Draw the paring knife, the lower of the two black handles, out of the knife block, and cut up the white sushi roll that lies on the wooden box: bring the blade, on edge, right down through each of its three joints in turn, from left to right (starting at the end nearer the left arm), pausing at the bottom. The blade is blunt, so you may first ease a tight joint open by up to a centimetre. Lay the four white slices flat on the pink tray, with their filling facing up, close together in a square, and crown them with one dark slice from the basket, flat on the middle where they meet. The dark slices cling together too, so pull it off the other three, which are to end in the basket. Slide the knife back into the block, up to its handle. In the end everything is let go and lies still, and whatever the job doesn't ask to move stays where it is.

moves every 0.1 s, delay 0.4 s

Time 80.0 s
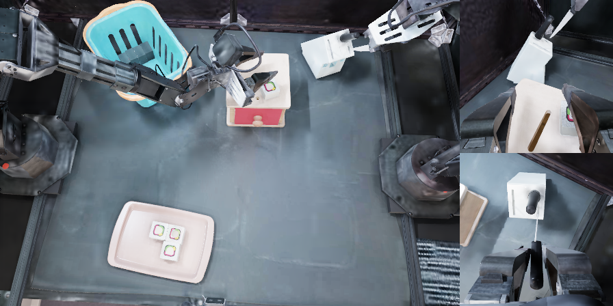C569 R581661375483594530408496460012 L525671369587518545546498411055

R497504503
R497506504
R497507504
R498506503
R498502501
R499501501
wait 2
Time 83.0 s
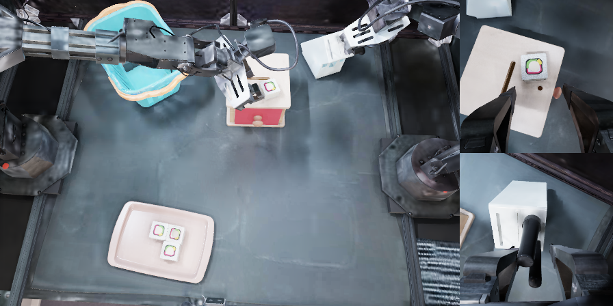C569 R576678387483594529408496461031 L517671353561577519532498405055

R502488493501500500530
R505478485500500500530
R508468477500499500519
R509464473
R506465475
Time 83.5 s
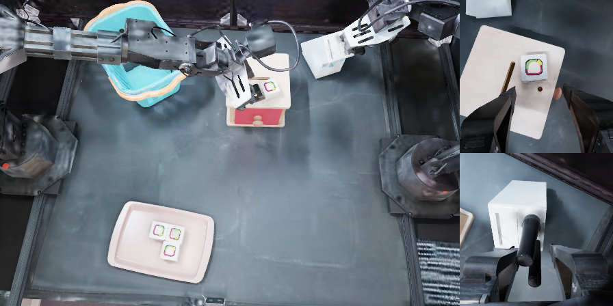C569 R577677386484594530408496461042 L517672353561577519532498405055

R504469479
R500481488
R498491495
R496497499
R496498500
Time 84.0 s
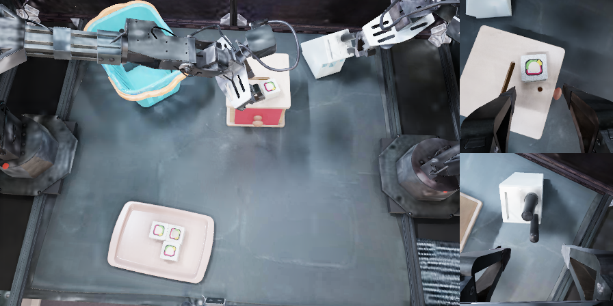C569 R581663376484594530408496462061 L517672353561577519532498405055

R496498501
R496498501
R497499501
R497500500
hold
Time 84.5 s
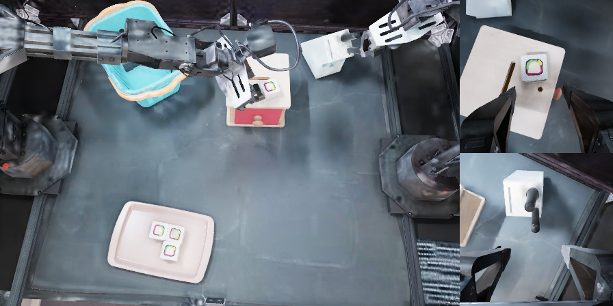C569 R582661375484594530408496462061 L517672353561577519533498405055

hold
hold
hold
L506505503
L510510506500498500500
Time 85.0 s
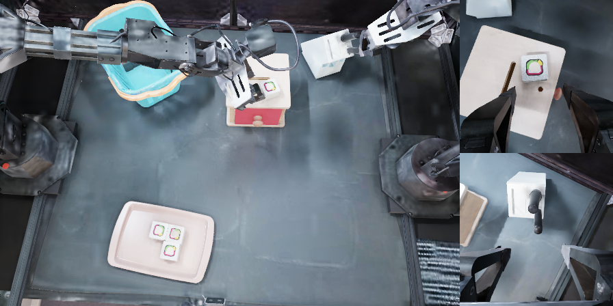C569 R581661375483594530408496461061 L517672353561577519533498405055

L509510506
L509509505
L509509504
L508510504
L505507503
L505505502
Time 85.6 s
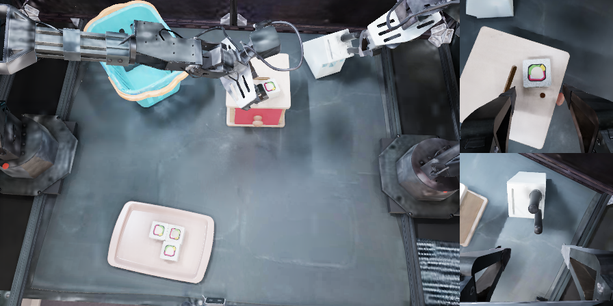C569 R581661375484594530408496461061 L520675354561577520534498406055

L505505502
L506506503
L506506503
L505506502
L504502501
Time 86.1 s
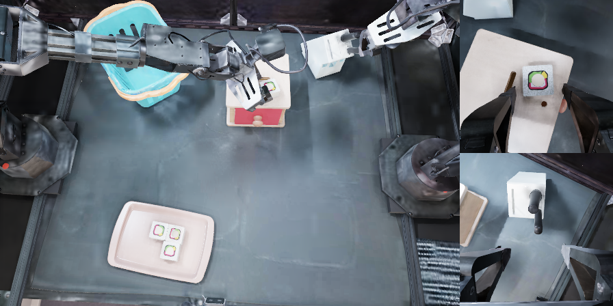C569 R581661375483594530408496461061 L522678355560577520534498406055

L502501501
hold
hold
hold
hold
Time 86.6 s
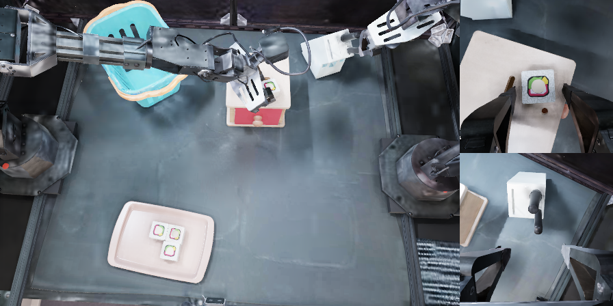C569 R581661375483594530408496461061 L524680356560577520534498406055

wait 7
L500500500500500500460
L500501500500500500460
L500500500500500500460
L500500500500500500466
L500501500500500501466
L500500500500500500466
hold
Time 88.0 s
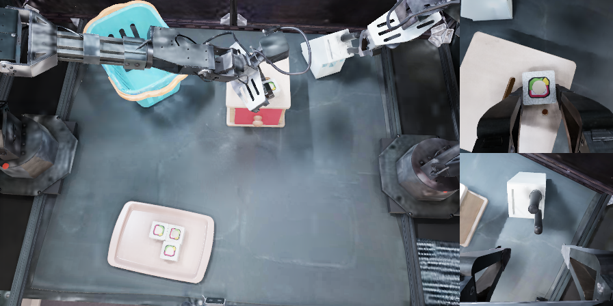C569 R581661375483594530408496461061 L524680356561577521534498406035

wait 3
L498490498
L496481496499499501490
L486481481495494504490
L477482466491489505490
L468485447489485507490
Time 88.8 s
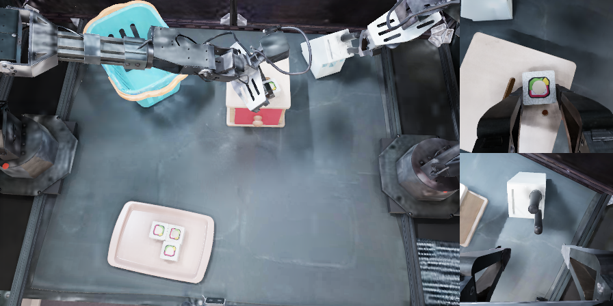C569 R581661375483594530408496461061 L524680356560577521535498406035

L461490434488484509490
L456493431490483511490
L453495433492482512490
L452496435496482512490
L451497436498482511490
